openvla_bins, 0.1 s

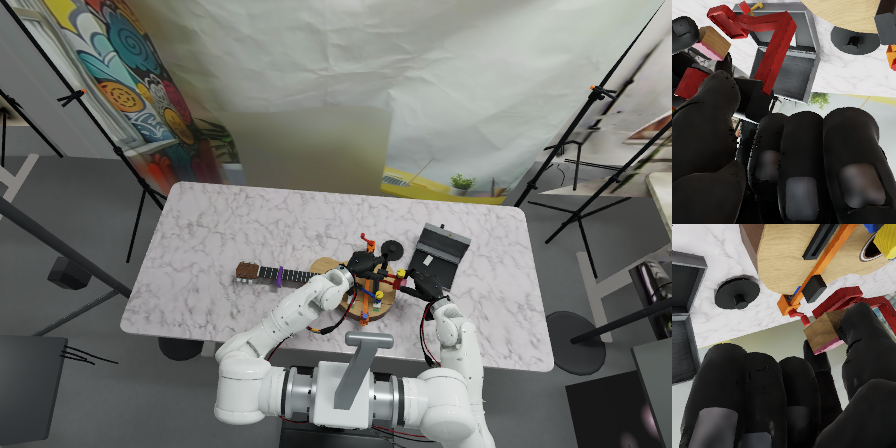R 236 204 1286, -89 -2 46, -27 82 -50, 24, tips 19 -137 207, 31 -154 192, 12 -122 113, 25 -126 115, 25 -115 98. L 160 164 1254, 80 49 33, 28 -81 52, 15, tips -8 154 187, 1 166 190, -9 130 109, -4 126 98, 9 126 85. Camera 1416, 0 -50 -87

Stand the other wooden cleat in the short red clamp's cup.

126 128 129 128 128 128 0 128 128 128 128 128 128 128 128 128 128 128 128 128 128 128 128 128 128 128 128 128 0 128 128 128 128 128 128 128 128 128 128 128 128 128 128 128
